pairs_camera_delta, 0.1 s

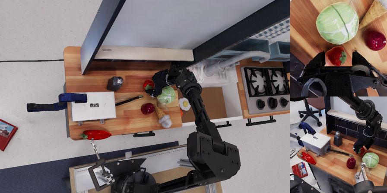R 29 -37 757, -53 14 84, -38 84 -38, 52. Camera 800, 42 -18 -89

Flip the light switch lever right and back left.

position x=-15 y=+10 z=-56 rotation rx=-4.6 ry=+2.6 rz=+6.2 grip=-25
